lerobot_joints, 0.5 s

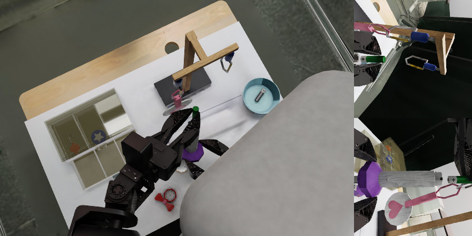R joints 28 -19 45 -75 -18 -45 -4, 198 -2 153, 83 51 -21, 42 -84 -35, 66. L joints 31 26 -17 -141 12 35 -29, 264 -29 315, 41 -83 -37, -82 -52 24, 13. Camera 157 65 1023, 16 -8 -98, -44 -90 0
{"right_j1.pos": 28.3, "right_j2.pos": -19.1, "right_j3.pos": 44.8, "right_j4.pos": -74.9, "right_j5.pos": -18.0, "right_j6.pos": -45.3, "right_j7.pos": -3.5, "right_grip.pos": 71, "left_j1.pos": 31.5, "left_j2.pos": 25.9, "left_j3.pos": -16.7, "left_j4.pos": -140.9, "left_j5.pos": 12.0, "left_j6.pos": 35.5, "left_j7.pos": -28.7, "left_grip.pos": 14}

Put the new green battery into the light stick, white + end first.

{"right_j1.pos": 28.3, "right_j2.pos": -19.1, "right_j3.pos": 44.8, "right_j4.pos": -74.9, "right_j5.pos": -18.0, "right_j6.pos": -45.3, "right_j7.pos": -3.5, "right_grip.pos": 27, "left_j1.pos": 32.9, "left_j2.pos": 26.6, "left_j3.pos": -16.6, "left_j4.pos": -139.0, "left_j5.pos": 11.1, "left_j6.pos": 31.3, "left_j7.pos": -29.1, "left_grip.pos": 0}
